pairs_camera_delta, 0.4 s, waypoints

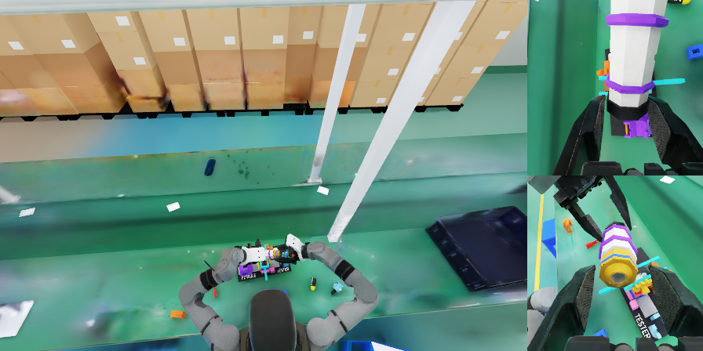R 58 318 867, -87 21 45, 23 -62 75, 48. L -24 334 896, 51 26 82, 9 93 -36, 36. Camera 1129, -1 -66 -75

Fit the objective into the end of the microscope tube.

R: position x=-1 y=-2 z=-2 rotation rx=+49.1 ry=-11.7 rz=-25.2 grip=+1 | L: rotation rx=+0.0 ry=+0.0 rz=-0.1 grip=-36
